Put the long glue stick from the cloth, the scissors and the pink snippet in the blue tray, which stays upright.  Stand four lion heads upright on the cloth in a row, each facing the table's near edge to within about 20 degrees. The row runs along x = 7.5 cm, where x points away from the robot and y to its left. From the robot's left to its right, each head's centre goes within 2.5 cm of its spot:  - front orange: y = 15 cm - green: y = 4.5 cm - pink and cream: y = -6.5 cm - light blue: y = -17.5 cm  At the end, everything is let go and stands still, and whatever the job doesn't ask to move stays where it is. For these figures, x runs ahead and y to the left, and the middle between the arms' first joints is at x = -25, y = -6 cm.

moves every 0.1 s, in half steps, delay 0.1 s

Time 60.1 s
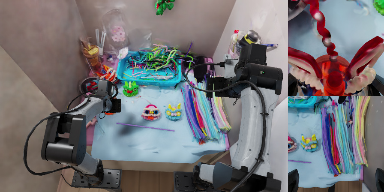C557 R564638343500588547600501496097 L448704364497591542600502503084

L494500474506514496500
L490504475506512496500
L493496486508510495500
L500492504510510497500
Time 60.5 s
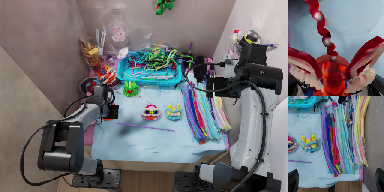C557 R564638343500588547600501496097 L445706357499592540600502499084

L505494512512508497500
L505498514512506497500
L505504512510504495500
L505504514508504495500
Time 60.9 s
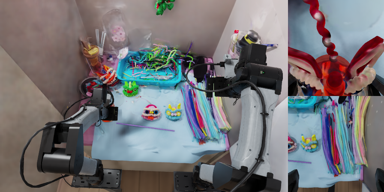C557 R564638343500588547600501496097 L445708356500591541600502497084

L505506514508504495500
L505504512506504496500
L503502508506504498500
L503498508504504498500
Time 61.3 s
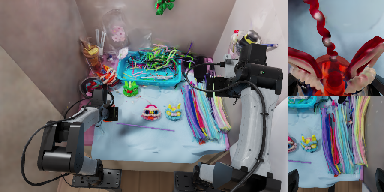C557 R565638343500588547600501496097 L445709357500590543600501497084

L502498506
L502498506
L502498506
L502498504
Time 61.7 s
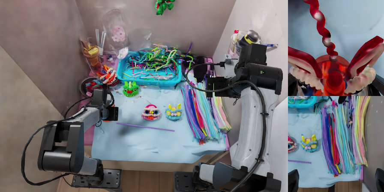C557 R565638343500588547600501496097 L445709357500590544600501496084

hold
hold
hold
hold
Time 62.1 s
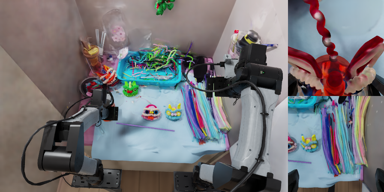C557 R565638343500588547600501496097 L446709358502590544600501495084

hold
L500500500500500498515
L500500500500500498515
L500500500500500500509
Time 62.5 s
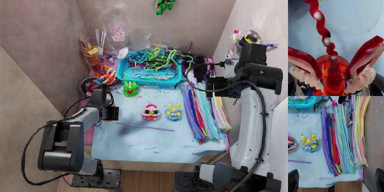C557 R565638343500588547600501496097 L446709358502590544600500495094

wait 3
L500476500
L500452500
L502406502
L503366512
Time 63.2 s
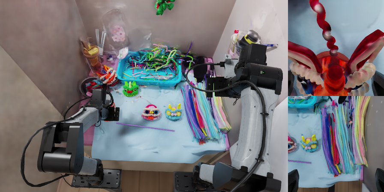C557 R565638343500588547600501496097 L446707357502590543600500495098

L518380531
L535420537496502500500
L545464539490504501500
L548490547488502501500
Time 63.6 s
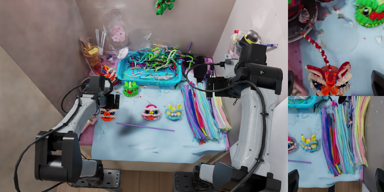C557 R565638343500588547600501496097 L449689365504588548600499492098

L544492557492498503500
L547488567498498502500
L534486552
L534484554
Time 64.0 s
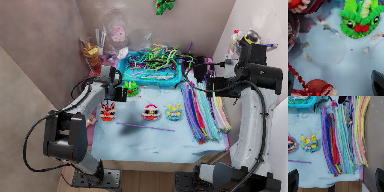C557 R565638343500588547600501496097 L458689374506590544599499489098

L535484560500496502500
L546484575500498502500
L536486555
L534490550500498502500
